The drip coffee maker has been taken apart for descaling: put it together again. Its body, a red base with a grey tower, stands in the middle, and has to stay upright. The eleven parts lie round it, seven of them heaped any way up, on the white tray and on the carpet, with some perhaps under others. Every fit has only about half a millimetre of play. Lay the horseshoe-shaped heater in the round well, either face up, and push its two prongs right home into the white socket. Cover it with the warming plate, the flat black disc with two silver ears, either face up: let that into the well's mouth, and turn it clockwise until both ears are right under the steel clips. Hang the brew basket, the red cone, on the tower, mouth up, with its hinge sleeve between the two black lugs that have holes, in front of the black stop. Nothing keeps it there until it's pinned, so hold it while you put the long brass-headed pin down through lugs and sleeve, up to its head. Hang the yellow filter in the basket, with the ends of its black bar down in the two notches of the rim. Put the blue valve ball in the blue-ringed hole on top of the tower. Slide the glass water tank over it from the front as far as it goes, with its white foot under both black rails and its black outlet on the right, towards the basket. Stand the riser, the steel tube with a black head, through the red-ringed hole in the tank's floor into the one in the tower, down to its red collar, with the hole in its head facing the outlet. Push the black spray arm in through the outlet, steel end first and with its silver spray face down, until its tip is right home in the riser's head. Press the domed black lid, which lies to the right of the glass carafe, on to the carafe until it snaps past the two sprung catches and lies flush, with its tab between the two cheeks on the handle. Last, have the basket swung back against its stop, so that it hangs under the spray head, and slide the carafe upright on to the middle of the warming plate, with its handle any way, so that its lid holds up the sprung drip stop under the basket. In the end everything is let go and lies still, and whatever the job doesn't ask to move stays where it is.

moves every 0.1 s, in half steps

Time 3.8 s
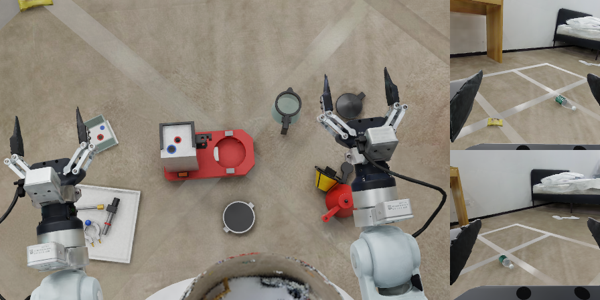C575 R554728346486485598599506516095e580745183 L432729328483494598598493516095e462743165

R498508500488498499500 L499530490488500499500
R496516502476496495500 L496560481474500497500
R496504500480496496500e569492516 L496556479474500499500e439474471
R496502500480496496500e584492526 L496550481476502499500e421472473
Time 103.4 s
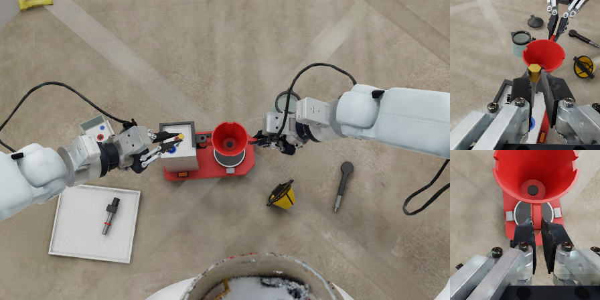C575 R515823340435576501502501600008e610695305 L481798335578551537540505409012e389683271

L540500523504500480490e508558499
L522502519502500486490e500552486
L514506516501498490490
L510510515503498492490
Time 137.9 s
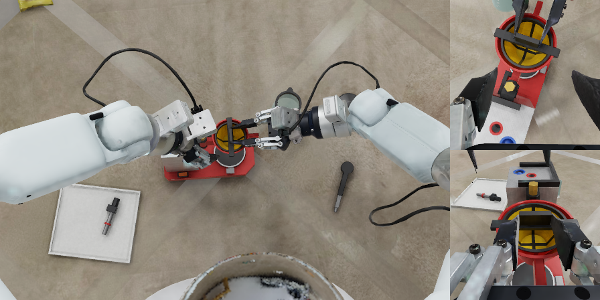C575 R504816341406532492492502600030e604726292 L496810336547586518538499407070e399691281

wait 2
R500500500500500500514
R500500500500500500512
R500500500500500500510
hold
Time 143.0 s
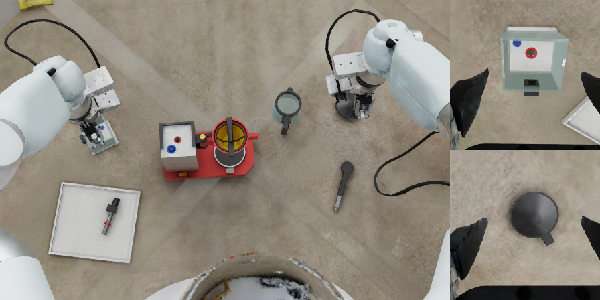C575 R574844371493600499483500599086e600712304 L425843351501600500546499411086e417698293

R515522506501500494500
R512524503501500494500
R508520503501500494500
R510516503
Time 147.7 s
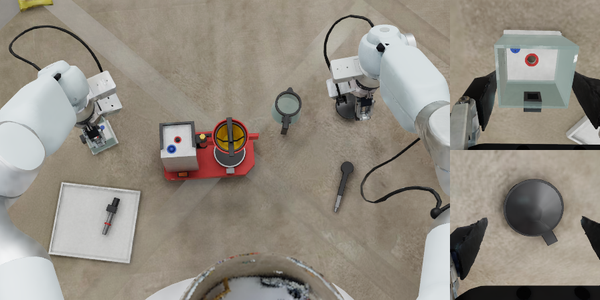C575 R578852372499600499483501599086e591718304 L426850351501600499546499411066e421704294

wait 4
L500470498
L500442498
L516432488502510500490
L534440466500520500490
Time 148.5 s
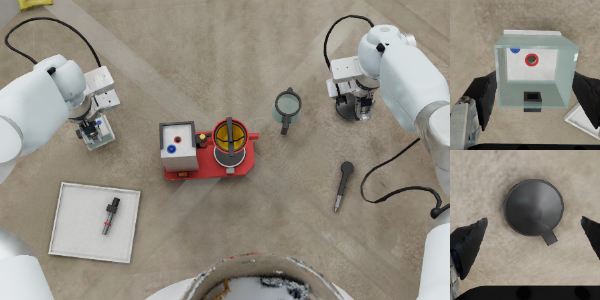C575 R578852372499600499483501599086e591718304 L425841351500600501544501410066e417695294

L539462458496530498490
L525476473498536498490
L512482481500538500490
L510482483500538500490
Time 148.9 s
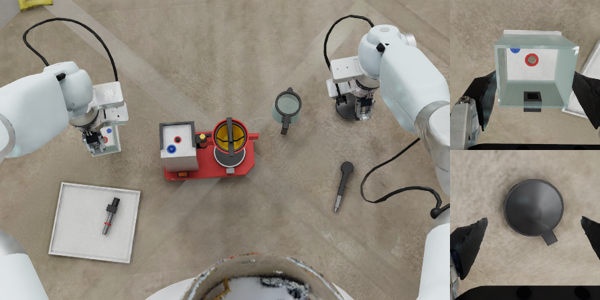C575 R578852372499600499483501599086e591718304 L431835345501600500517500401066e415685295

L512482485500538500490
L514482487500538500490
L511484489498538500490e496484500
L509484489498538500490e496486498
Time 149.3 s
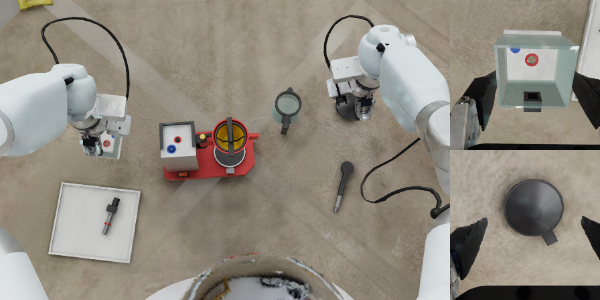C575 R578852372499600499483501599086e591718304 L433832342501600499491499400066e415681295

L511484491500536500490
L509484489500538500490
L511486489500538500490
L509486491502538500490
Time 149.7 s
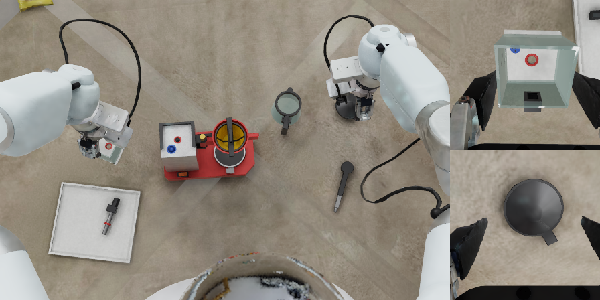C575 R578852372499600499483501599086e591718304 L435829340500600499460499408066e417677296

L511484491502538500490
L512484487500538500490
L514482487500538500490e500480500
L514482487500538500490e498480498
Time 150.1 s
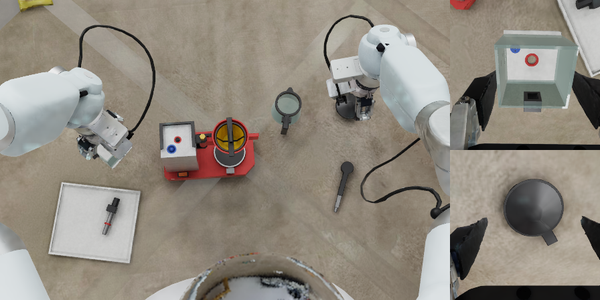C575 R578852372499600499483501599086e591718304 L437826338500600499435499424066e418672297

L516482488500536498490
L511482489500538500490
L509484489500538500490
L511484489500538500490
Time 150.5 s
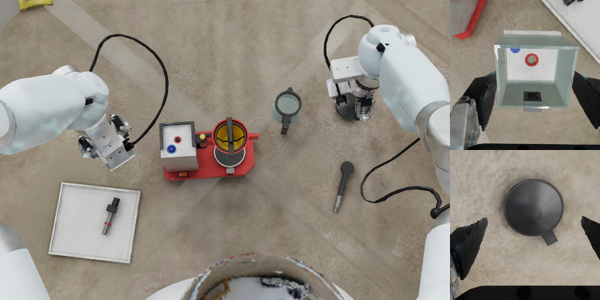C575 R578852372499600499483501599086e591718304 L440823335500600499417499445066e419668297

L509484489500538500490
L513484491500538500490e500484498
L511484489500538500490e496486496
L515484490500536498490
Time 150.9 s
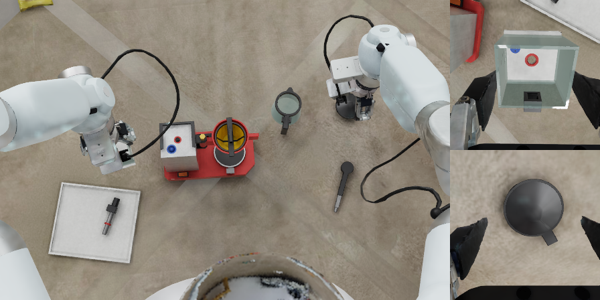C575 R578852372499600499483501599086e591718304 L442820333499600499404499471066e420665297

L515482490500536500490
L514482487500538500490
L516482488500538500490
L512484487500538500490e494488495
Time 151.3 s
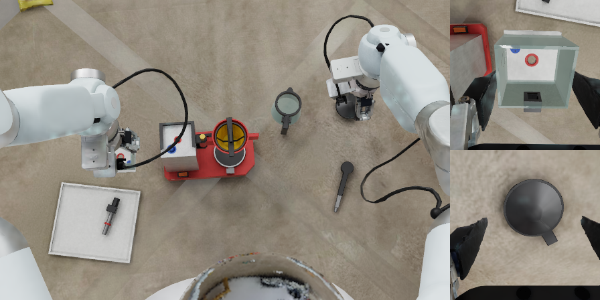C575 R578852372499600499483501599086e591718304 L444817331499600499400499500066e422661298

L513486489500538500490e491490493
L515486490500536498490
L517484492500538498490
L515484492500538500490
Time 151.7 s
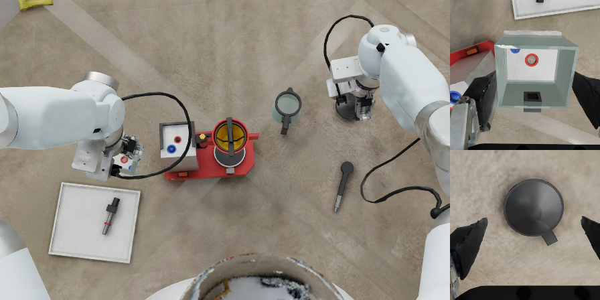C575 R578852372499600499483501599086e591718304 L447815329499600500404499528066e422658297

L513486491500538500490
L513486489500538500490e498488496
L513486489500538500490e496490496
L519486490500536498490
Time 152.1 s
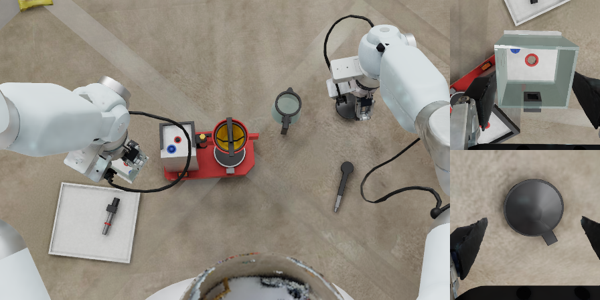C575 R578852372499600499483501599086e591718304 L449813327498600500414499552066e423656297

L519484492500536498490
L519484490500538500490
L517484490500538500490
L517486490500538500490e504488498
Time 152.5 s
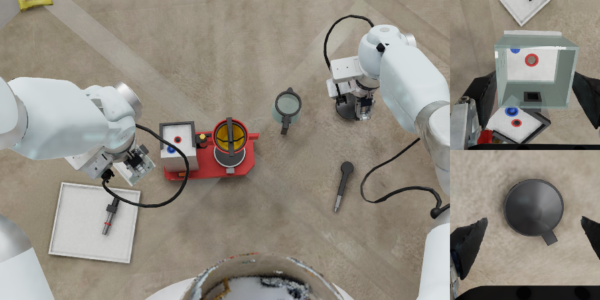C575 R578852372499600499483501599086e591718304 L453810325498600501435498576066e427652298

L515488492500538500490e498490496
L521488492498536498490
L519486496500538498490
L517488496502538500490
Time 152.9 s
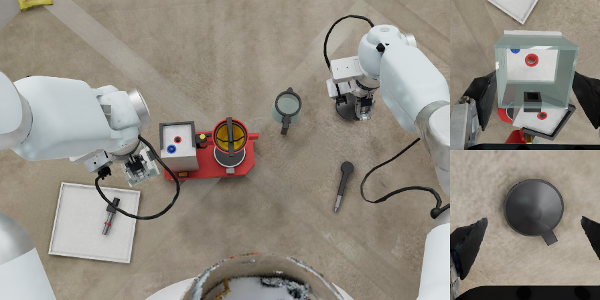C575 R578852372499600499483501599086e591718304 L456808324499600501456499590066e428650298

L515490492500538500490e498494498
L519490492498538500490e489500495
L523490497500536500490
L525492495500538498490
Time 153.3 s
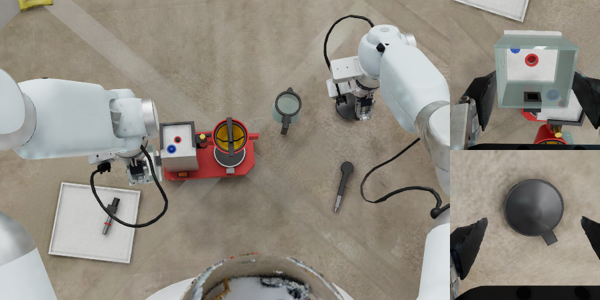C575 R578852372499600499483501599086e591718304 L460806323499600501487499599066e430649298

L542492499500528498490e506502503
L550492504500516500490e500514504
L560494503498512498490
L538496504500508500490
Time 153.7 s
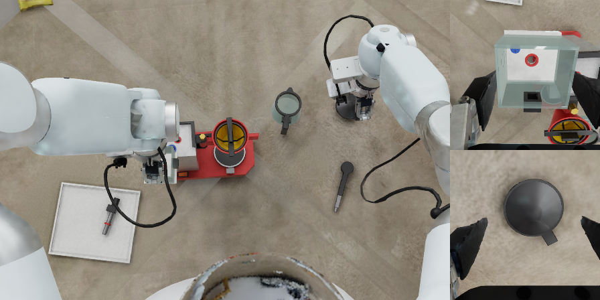C575 R578852372499600499483501599086e591718304 L469805323499600501500499600066e432650299

L530504505e496520504
L526510505e487528505
L526510503
L520508504
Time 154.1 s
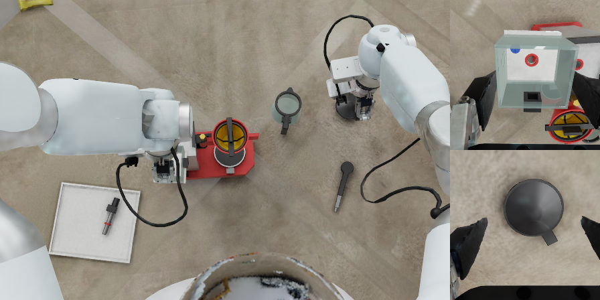C575 R578852372499600499483501599086e591718304 L473806324499600501501499600066e432654300

L518506504
L516506504
L516506504e494516501
L516506504e494518501
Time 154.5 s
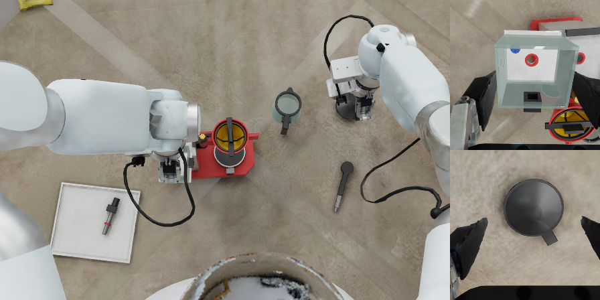C575 R578852372499600499483501599086e591718304 L476808324498600501501499600066e433656301

L514504502
L506500503
L504500502
hold
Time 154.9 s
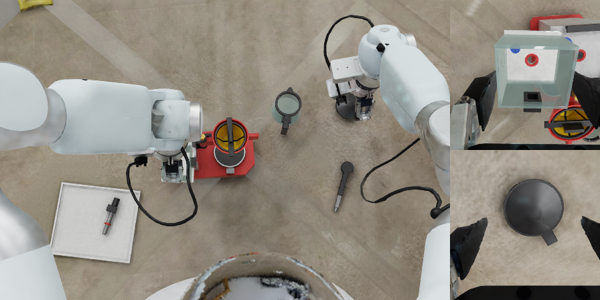C575 R578852372499600499483501599086e591718304 L477808324499600501500499600066e433658301

hold
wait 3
L500504502
L500508504500498500490
L499506510
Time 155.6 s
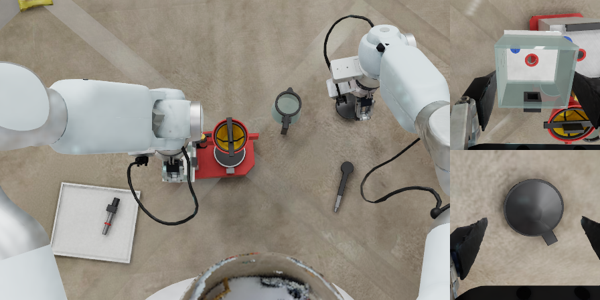C575 R578852372499600499483501599086e591718304 L477809325499600501500499600066e433658302

L498504514
L499500512
L497500506
hold
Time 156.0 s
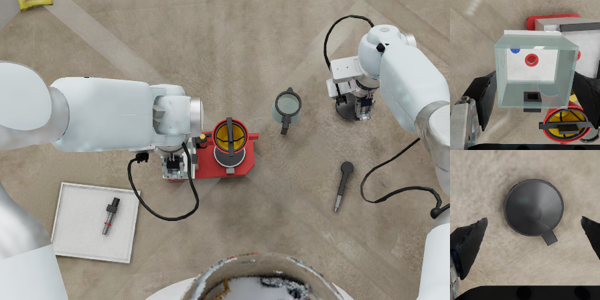C575 R578852372499600499483501599086e591718304 L477809327499600501500499600066e433659302

L494500501
L490500501500500502490
L490500501
L494500501
L496500504500498502490
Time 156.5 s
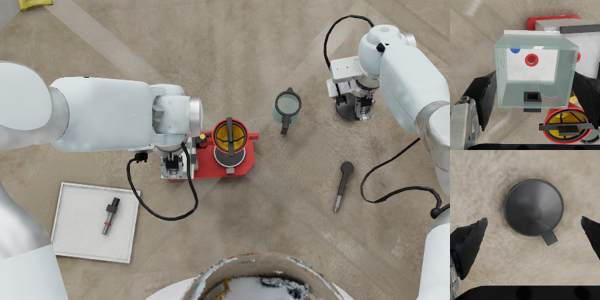C575 R578852372499600499483501599086e591718304 L477810327499600501500499600066e433659302

L497500508500494502490
L499500508500494500490e490510499
L501500506502494500490e490510499
L501500506500492500490
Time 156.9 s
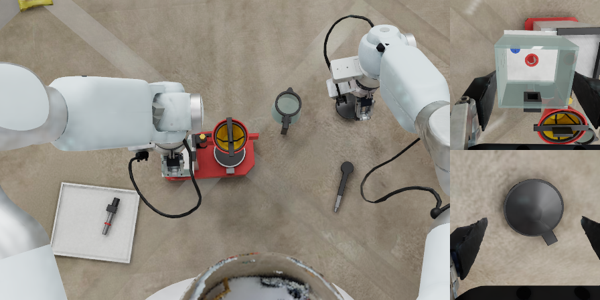C575 R578852372499600499483501599086e591718304 L477809328498600501496499600066e432660302

L501500508500494500490
L501500506
hold
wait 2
L501500508500496498490
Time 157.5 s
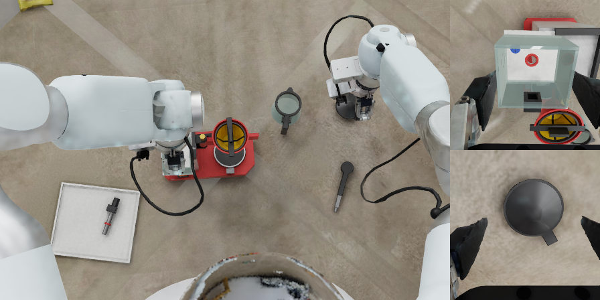C575 R578852372499600499483501599086e591718304 L477809329498600501493499600066e432660302

L502500514500494498490
L500500520
L499500522
L499500524
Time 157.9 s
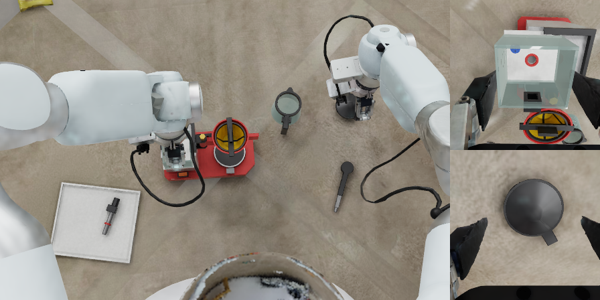C575 R578852372499600499483501599086e591718304 L477809333499600501491499600066e433661302

L499500526
L499500526
L499500522
L500500518
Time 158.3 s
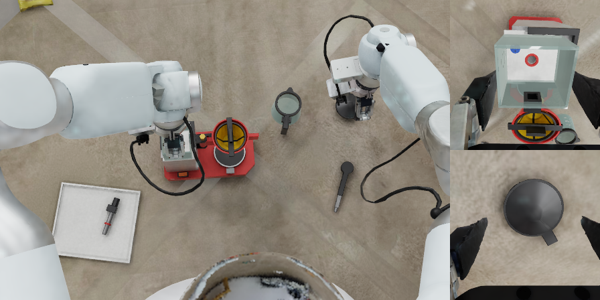C575 R578852372499600499483501599086e591718304 L476809337499600501491499600066e434662303

L500500516
L500500516
L500500516
L501500512
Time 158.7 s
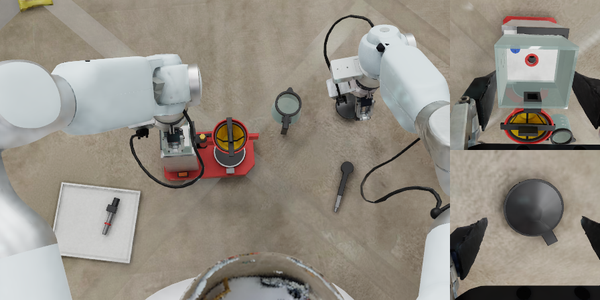C575 R578852372499600499483501599086e591718304 L476809340499600501491499600066e435662303

L501500506
Le494508499
Le492508499
hold
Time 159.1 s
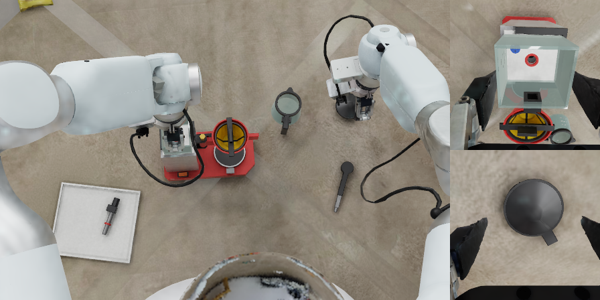C575 R578852372499600499483501599086e591718304 L476810340499600501491499600066e434663303

hold
hold
L500500502500500500514
L500500502500500500514
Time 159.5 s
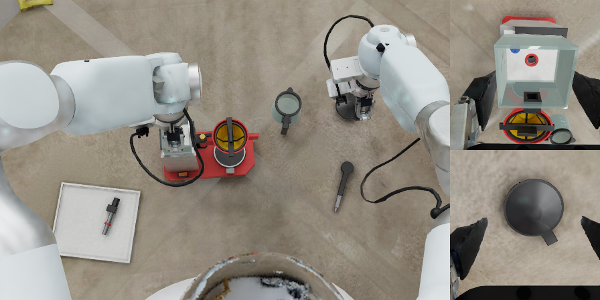C575 R578852372499600499483501599086e591718304 L476809340499600501491499600070e434663303

L500500502500500500512
L498502496498500500505
L498502496
L498502498
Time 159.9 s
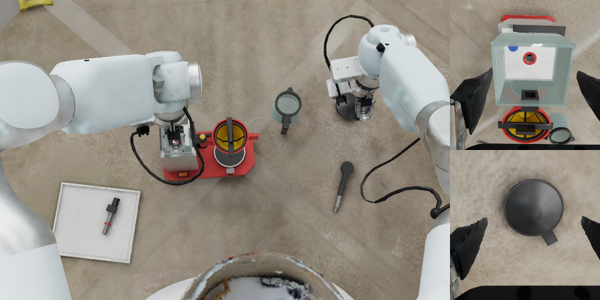C575 R578852372499600499483501599086e591718304 L477809341499600501491499600079e434663303

hold
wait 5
R500508500 L500474498
R498516500 L500454498
R498516498 L502454504
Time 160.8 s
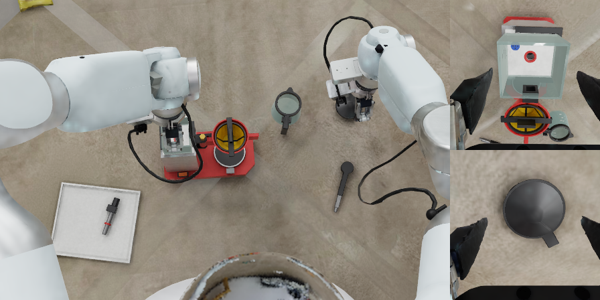C575 R578853372499600499483501599086e589719304 L476805340499600500491500600079e434660302

R498512500 L504464500
R500510502 L502468498
R498510502 L502470500
R498508500 L502476500
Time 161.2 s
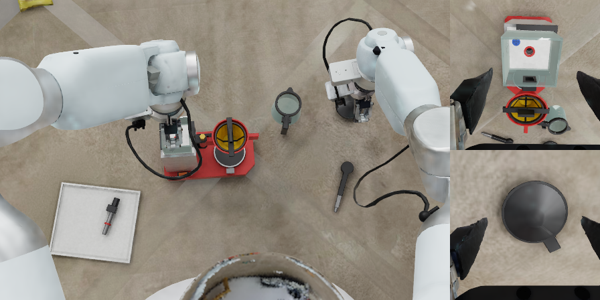C575 R578856372500600499483501599086e586721304 L476799340499600500491500600079e432655301

R500506500 L502480500
R498506500 L502482500
R496506500 L502482500
R496506500 L504484500
